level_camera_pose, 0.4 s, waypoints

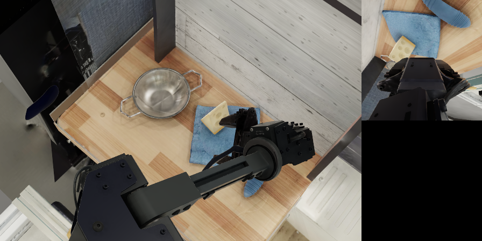R 67 694 245, -48 82 31, -18 26 -95, 48. Camera 764, 0 93 37, 100 0 0
R517673311452582531482526405048

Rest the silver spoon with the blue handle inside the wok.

R522674307466594509520516403042
